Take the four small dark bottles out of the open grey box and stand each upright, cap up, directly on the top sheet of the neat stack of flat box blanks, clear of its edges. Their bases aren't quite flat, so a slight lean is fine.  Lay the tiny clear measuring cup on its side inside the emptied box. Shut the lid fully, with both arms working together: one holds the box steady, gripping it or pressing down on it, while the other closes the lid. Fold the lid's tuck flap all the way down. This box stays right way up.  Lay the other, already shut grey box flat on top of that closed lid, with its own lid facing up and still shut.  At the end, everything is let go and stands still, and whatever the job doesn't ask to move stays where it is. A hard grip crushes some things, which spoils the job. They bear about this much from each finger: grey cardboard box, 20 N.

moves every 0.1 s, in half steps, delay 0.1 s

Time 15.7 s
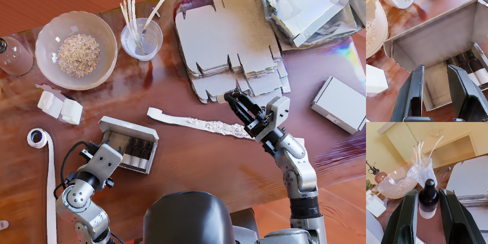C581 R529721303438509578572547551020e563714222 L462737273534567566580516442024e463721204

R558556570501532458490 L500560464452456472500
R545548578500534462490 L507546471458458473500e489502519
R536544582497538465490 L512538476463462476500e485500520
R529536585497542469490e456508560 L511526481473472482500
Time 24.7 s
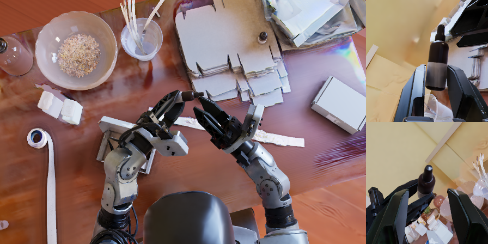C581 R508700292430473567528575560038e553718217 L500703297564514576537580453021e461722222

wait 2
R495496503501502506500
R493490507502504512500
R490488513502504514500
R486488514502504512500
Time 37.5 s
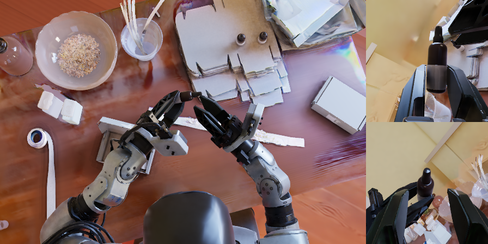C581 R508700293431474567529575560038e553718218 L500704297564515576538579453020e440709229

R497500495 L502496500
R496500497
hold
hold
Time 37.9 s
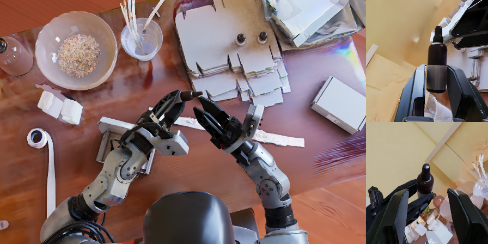C581 R508700292430473567529575560038e553718217 L500703297564514576538580453020e440709229

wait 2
R491492509499502504500
R481482517499502508500
R476482523499502508500
R476490525
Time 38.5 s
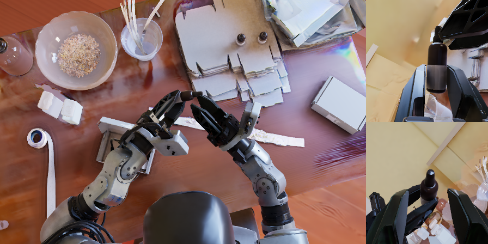C581 R506697294432470567526576560038e551718219 L500703297564514576538580453020e440709229

R485498516498502500472
R493502509500502498472
R497504504500500498484
R496502499500498500491
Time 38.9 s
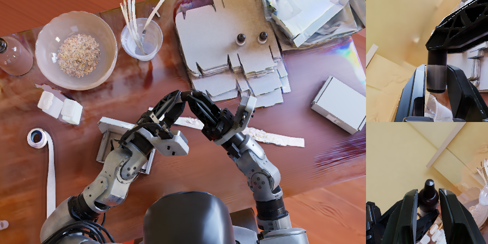C581 R504697297433471568526577559020e549719222 L500703297564514576538580453020e440709229

R496502499500498498491
R496500499500498498491
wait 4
L500500500500502500514
L500500500500502500509
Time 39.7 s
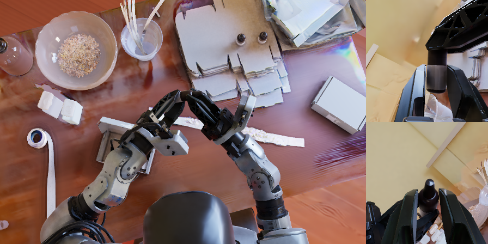C581 R503697297432472568526576559020e549719222 L500703297564514576538580453023e440709229

hold
R508498503
R508498503
R506500503
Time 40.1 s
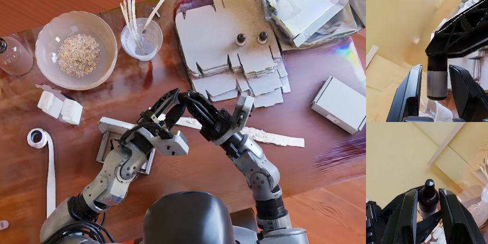C581 R503697296431471567526576559020e549719222 L500703297564514575538580453029e440709228

R504500503 L485498481
L471496465
L456502457493494491500
L451508462487490478500
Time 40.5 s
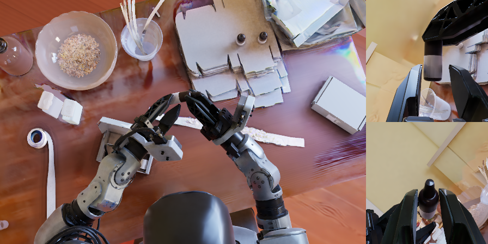C581 R503697296432471567526576559020e550719222 L495705292563516576539579452029e438707222

R521520507500506490490 L440524466473484465500
R541538512501510480490 L434532469464482458500
R559560525501514466490 L434534471456482455500
R565568534500516460490 L438536472452482454500e512496437
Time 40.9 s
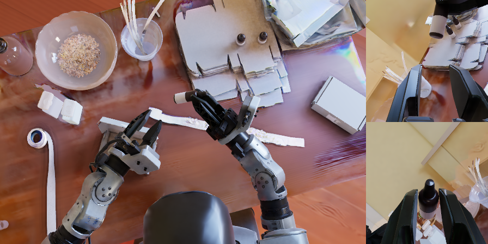C581 R509702298432478570536573558020e552718222 L484712286558520579560555442029e436706208

R562570542501520456490 L448536472448484456500e512496451
R555566547501522454490 L452540470444484459500
R546562554499522453490 L461544466438484466500
R539560559497524453490 L467548463436482468500
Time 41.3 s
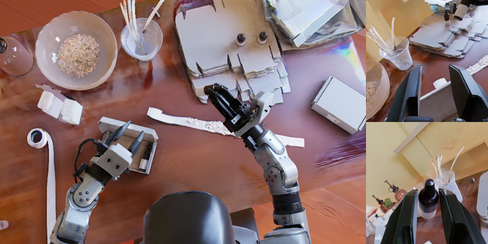C581 R518714306437496578561560552020e556717225 L475719281555532577576519438029e437704201

R531554563495526453490 L478554458433480475500
R524552565495526453490 L483560455432476483500
R514548569493524452490 L494574448432472495500
R511548571489524454490 L501582443434470506500
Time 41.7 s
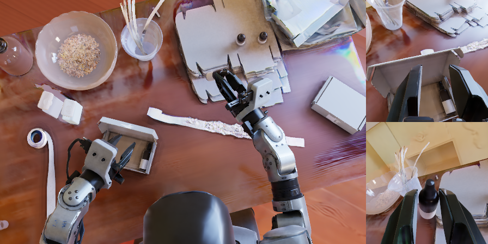C581 R521722317450514586581542541020e555716233 L471728275549554569585488449029e436704201

R507542572487526453490 L507590442443472515500
R505540574487528455490 L513596439450474523500
R507534574485526455490 L514580450462482520500
R509532574483526455490 L512562461473488518500
